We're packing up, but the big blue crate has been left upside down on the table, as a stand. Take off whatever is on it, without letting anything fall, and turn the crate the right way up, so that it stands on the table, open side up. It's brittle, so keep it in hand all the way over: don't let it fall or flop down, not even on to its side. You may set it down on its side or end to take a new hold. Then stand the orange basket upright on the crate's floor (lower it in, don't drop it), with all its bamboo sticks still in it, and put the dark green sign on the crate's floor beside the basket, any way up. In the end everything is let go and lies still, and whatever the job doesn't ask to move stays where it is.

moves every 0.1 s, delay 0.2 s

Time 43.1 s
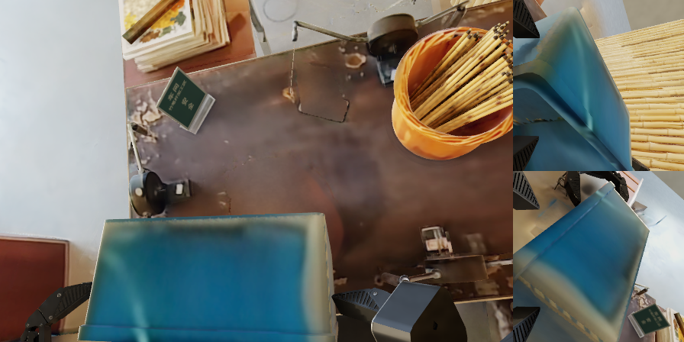C572 R483618228428567515560550562109e604609236 L433625235567539563566508425108e396646127

R501500533504501498500 L517497527502502495500
R499500529504501498500 L517497521501502496500
R497502530503502496500 L517498522500502496500
R496504532504502495500 L517498527500501496500
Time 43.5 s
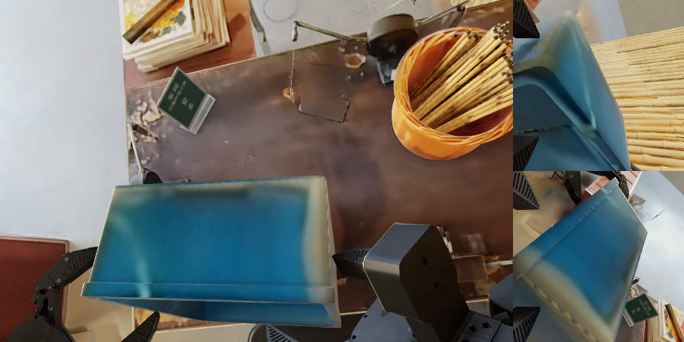C572 R484619240430569519562546563109e603609236 L434625247567535566568507427108e389644135

R496504532504502495500 L517499527500501496500
R497505532502503493500 L518499526499501496500
R497506533502504491500 L518499527498500496500
R496506532502504491500e484481515 L517499526497500497500
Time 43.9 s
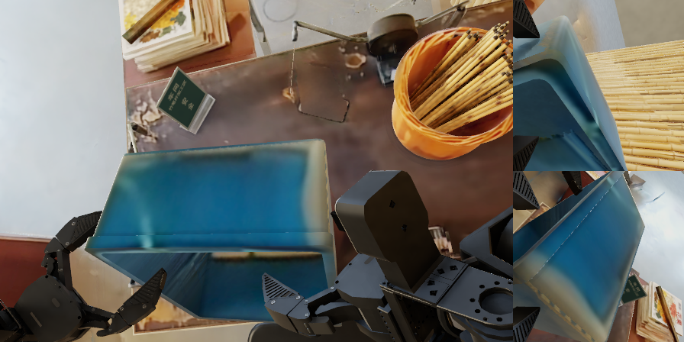C572 R484621254437573526569537563109e599607240 L435626261564533570572505431108e384644145

R495506532501503492500e485477513 L517500525496500497500
R496506533500503492500 L517500526496500497500
R496506532500503492500 L517501525497501497500
R496508531500502493500 L517504525496502498500
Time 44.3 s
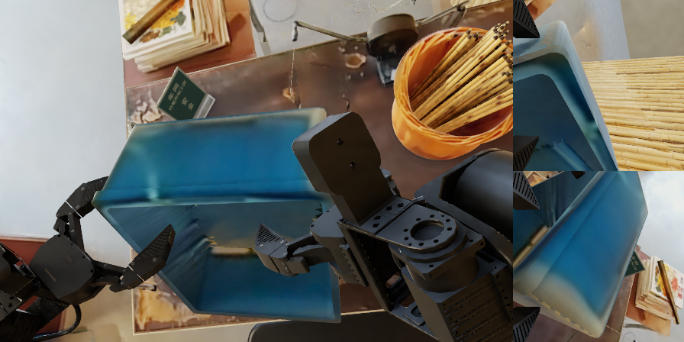C572 R484625268450581532578525558109e592602246 L436627275560534572577500436108e379642157

R496510531499501493500e485479509 L517506526495502498500
R495511529499501494500e486477508 L517507524496503498500
R495512528499500495500 L517509523495504499500
R494514528498499496500 L517511524495504500500
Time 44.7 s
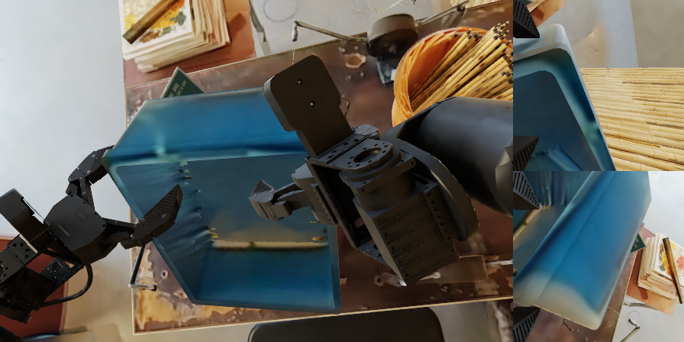C572 R485630282462586534583515554109e585597250 L436631288557539573580496440108e377638170

R494514527498499496500 L517511522495504500500
R494515525498499497500e483491506 L518513522495505500500
R493517525e484493506 L519514522495506500500
R493517524499498499500 L520514521495507499500
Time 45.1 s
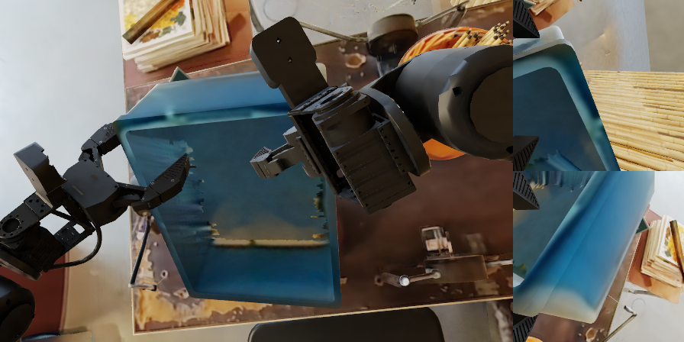C572 R485637295470589533584509553109e579594252 L436637300555545570580494441108e377636182

R492519523498497499500 L520515520495507500500
R491520523498497500500 L519518520495507501500
R491520521499497501500 L521517519495508500500
R489521519499497501500 L522518519495508500500
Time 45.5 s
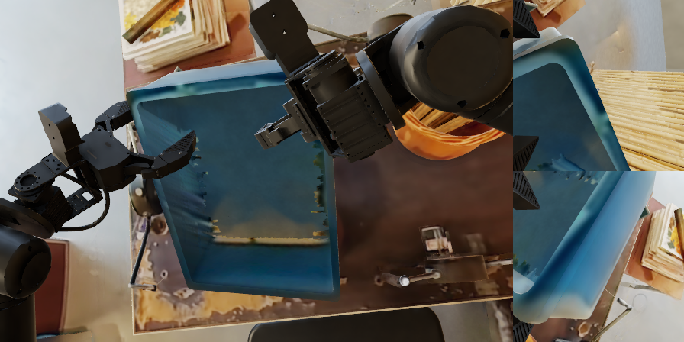C572 R485646307473591532584506554109e573593254 L435646311555553565579493439108e380634194

R488523519499497501500 L522519519495507501500
R488522517498497501500 L523518517496507501500
R487524512498498502500 L524521512496507501500
R486526507499498502500 L523526508495506501500
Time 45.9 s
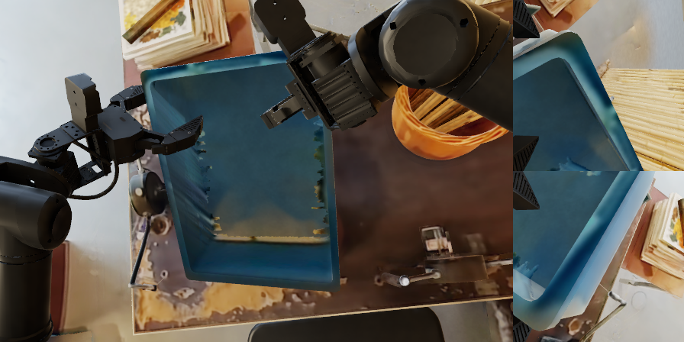C572 R486656318475591532583504555109e566595255 L435656321554561558577492437108e385631204

R485522501499498502500 L524520503496506500500
R484522492499498503500 L523520495496505499500
R483524486499498503500 L521523489496505500500
R483524482498497503500e500521498 L522523486496505500500
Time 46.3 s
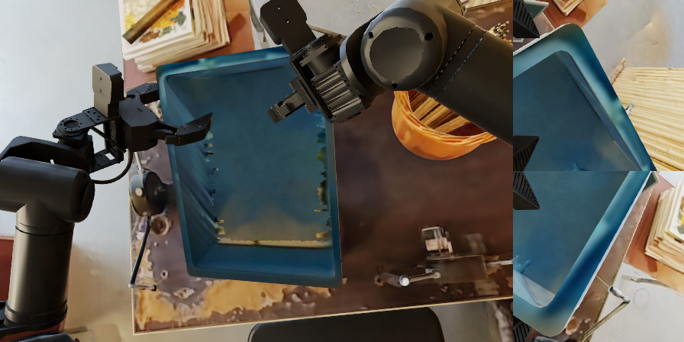C572 R486666323476591533584502555109e562599255 L435668325551568553577491437108e389630210

R483525482498497503500e500523497 L524526485495505500500
R482523484499498504500 L523528485495504500500
R482521484499499504500 L523528485496504500500
R482522487499499505500 L523530487495503500500
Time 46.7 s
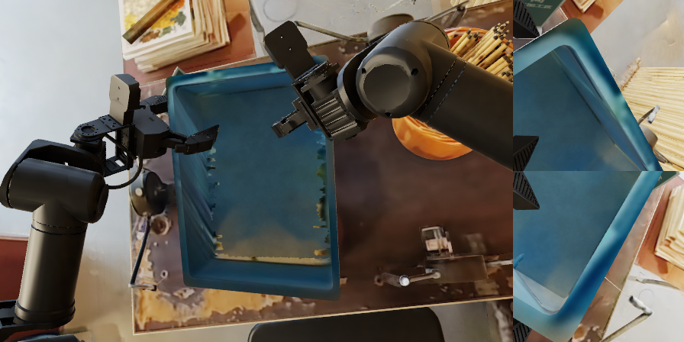C572 R486678320477592533583501555109e564606254 L434679322548573549577491437108e390632210

R482522491500499505500 L525530490495503500500
R483519491500499504500 L525527490495504499500
R482514492499498504500 L524522491496504498500
R482510494500498504500 L524517493497503498500
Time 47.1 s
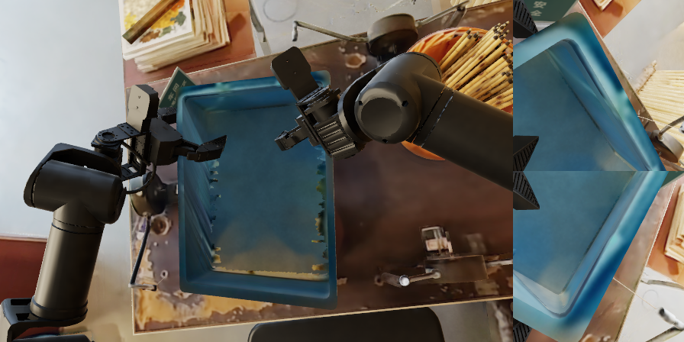C572 R486690317477592533584502554109e565613253 L434691320543578545579492439108e393635210

R482507496500499504500 L525514494497503498500
R481504496500499504500 L525512494497503497500
R480499496500498505500 L524508494498504497500
R481498496500498505500 L524504495498504497500
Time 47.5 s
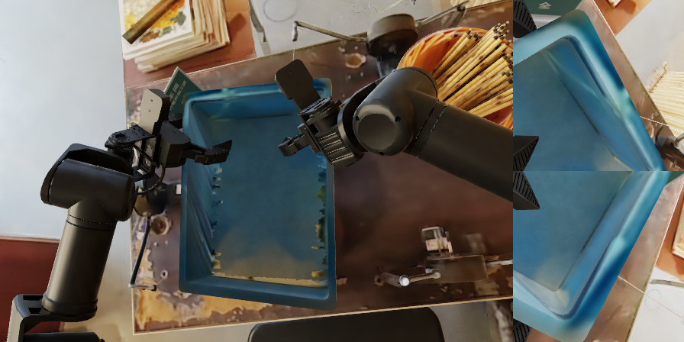C572 R486697317477591534585501553109e565616252 L434698319541581543580491440108e395636211

R481498496500498504500e494507499 L525504495498504497500
R482499496500499504500e494507499 L526503496499504496500
R480497497499499505500 L525504496499504496500
R479495498500499505500 L524504496499503497500
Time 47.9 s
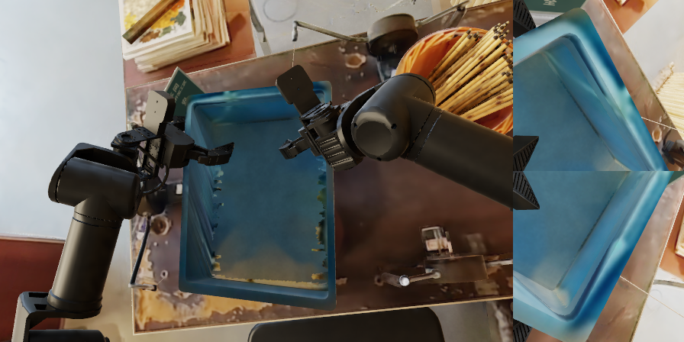C572 R486700316478591534585501553109e564618251 L434701319539582541580491441108e397637212

R480493498500498505500 L525501496499504497500
R480492497500498505500 L525499495499504496500
R480490497500498504500 L525498495499504496500
R481490497500498504500 L525497495500504495500
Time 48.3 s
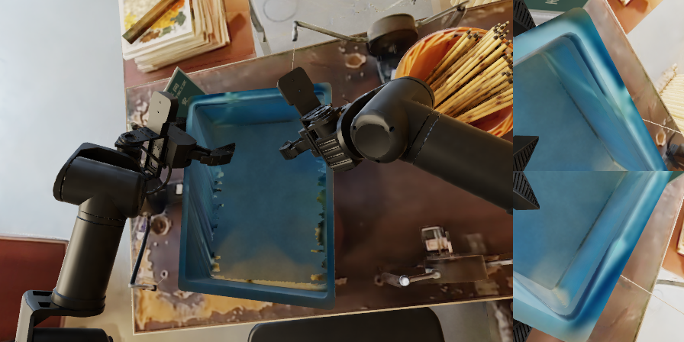C572 R486702316477591534585502552109e564620250 L434703319538583541581491442108e397637213

R481490497500498504500 L525497495500504495500
R481490497500498504500 L526497495500504496500
R481490497500498504500 L525497495499504496500
R481490497500498505500 L525497495499505496500
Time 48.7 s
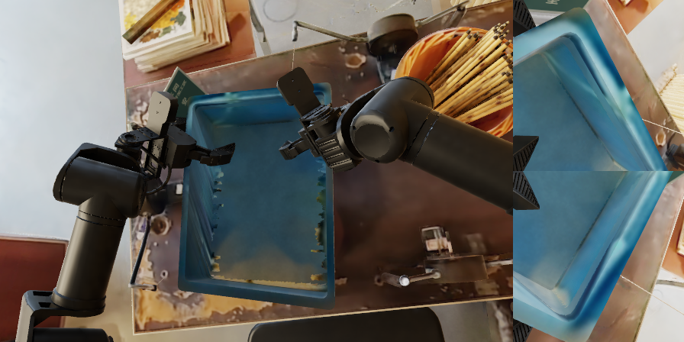C572 R486702316477591534585502552109e564620250 L434703319538583541581491442108e397637213

R481490497500498505500 L526497495499505495500
R481490497500498504500 L526497495500504495500
R481490497500498504500 L526497496500504496500
R481490497500498504500 L526497496500504496500
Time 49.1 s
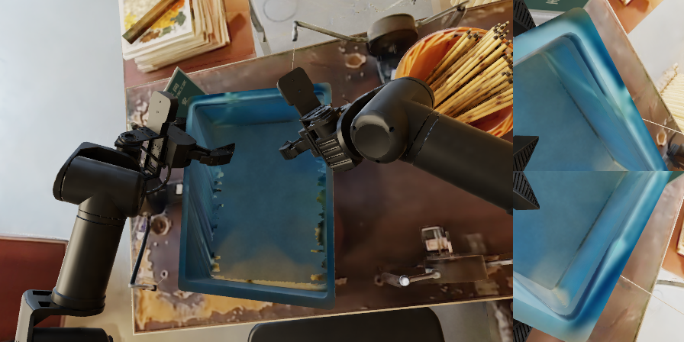C572 R486702316477591534585502552109e564620250 L434703319538583540581491442108e398637213

R481490497500498504500 L525497495500504496500
R481490497500498504500 L525497495500504496500
R481490497500498504500 L526497495500504495500
R481490497500498504500 L526497495499504495500
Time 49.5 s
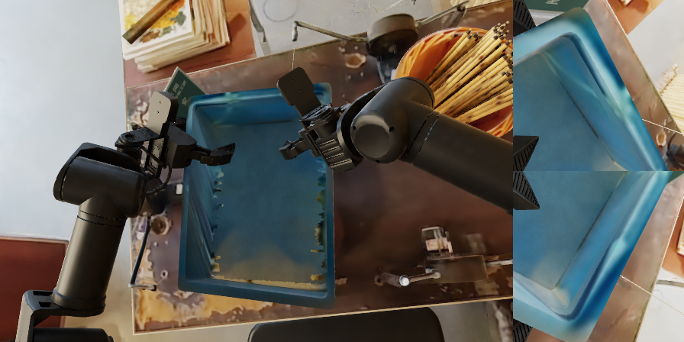C572 R486702316477591534585502552109e564620250 L434703319538583541581492442108e398637213

R481490497500498504500 L525497495499505496500
R496486498500499502500 L512499496500502498500
R510482499500500501500 L499501498500500500500
R509483502 L498501498
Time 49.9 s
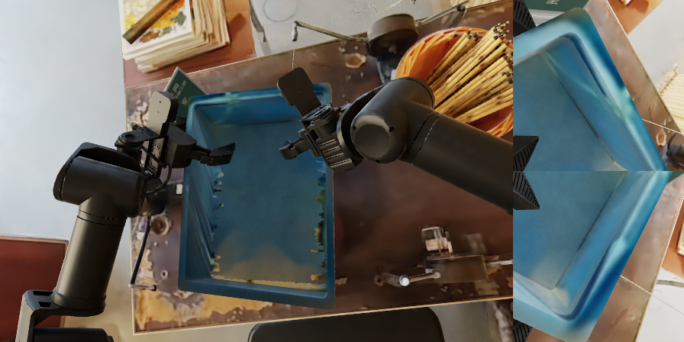C572 R486702316477591534585502553109e564620250 L434703319538583541581491442108e397637213

R504473506 L495494499
R502464503 L495488500
R500461505 L496486501
R505455509503503501475 L498472501
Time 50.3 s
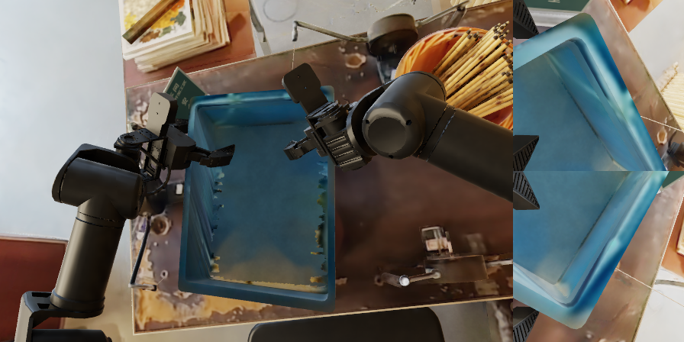C572 R489696315477592533585503553109e568617251 L434703318539583540581491442107e397637212

R509448510504504500475e508490501 L499459500
R520447517508509500462e516495497 L495447506503499500478
R529454521510513501474 L491446507504498499478
R535470515508513501477 L481459510504496498465
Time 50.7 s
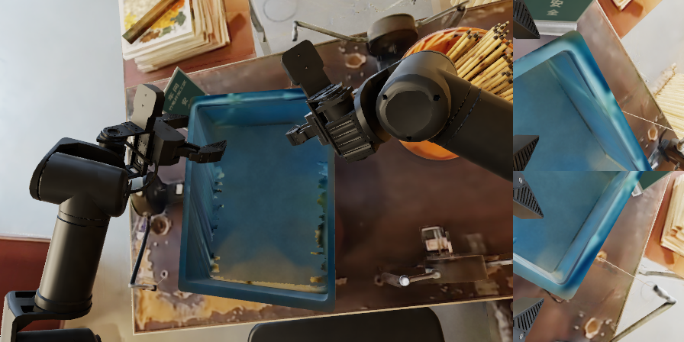C572 R492679317480590538587499549088e572613251 L432691318538583540581491442106e394633213

R534478510507512501487 L475471513505494498475
R532483506507511501492 L472480512505493498485
R532486500506510503500 L470485509504495495488
R534488496506510504500 L468488506504496493491
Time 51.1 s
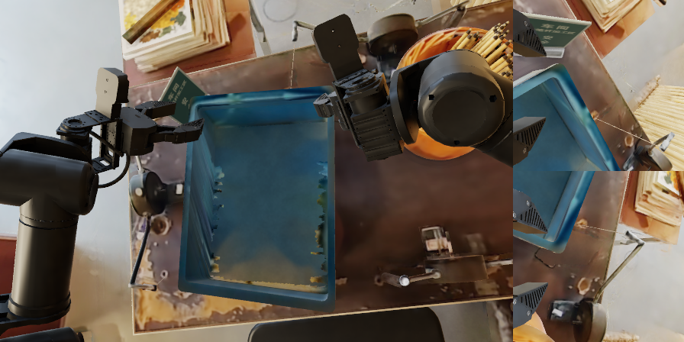C572 R505668323488585551594494533061e581613248 L424676322537580548584493447072e390629212

R534490496505509504500 L468492504503496494494
R522493497503506503500 L480496502502497496500
R518490499503505502500e513505489 L486501503502499496500
R515488499504505502500 L487505503502499495500
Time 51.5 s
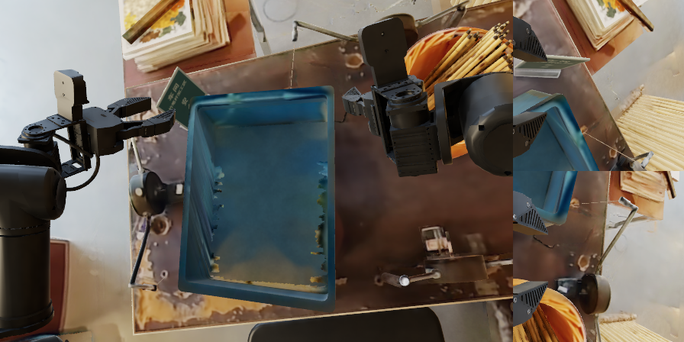C572 R517665322491581557598497520059e592615242 L412671324540574554587489451063e387629209

R516488499504506502500 L485507502501498496500
R513490499503505502500 L489506502501499497500
R511491500503504502500 L492504502501500497500
R509492501502503502500 L493504501
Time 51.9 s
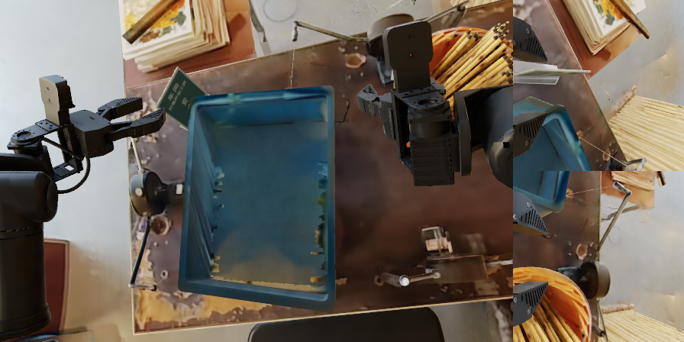C572 R523663321493579561599498514059e597617239 L407671325543570557587486452063e386629207

R508492501502502501500 L493504501501499499500
R508491501502503501500 L494502501501499498500
R508492501502503501500 L494503501
R508492501502502501500 L494503501501500498500
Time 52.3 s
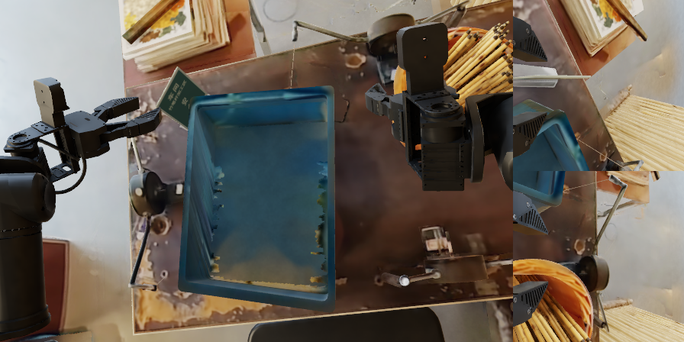C572 R526661320494578562599499510059e600617237 L404672326544568558587485452063e386629207

R506493502e506493498 L497502501
R503494503e504493500 L499502500
R501497502
hold
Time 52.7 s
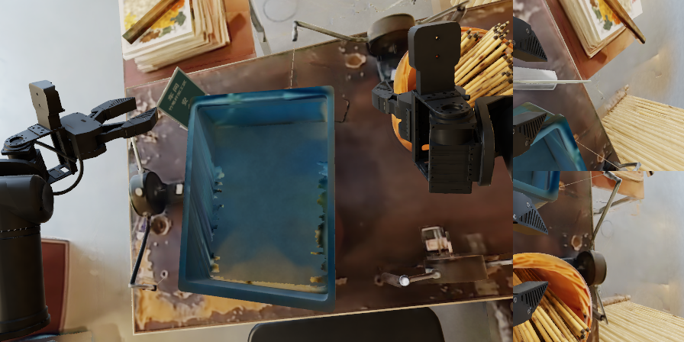C572 R529660320495577564600500508059e601616236 L402673326545567559586483452063e386630207

hold
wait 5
R500514503 L505511507499499500500
R501529506 L510522515
R501528503 L511518512
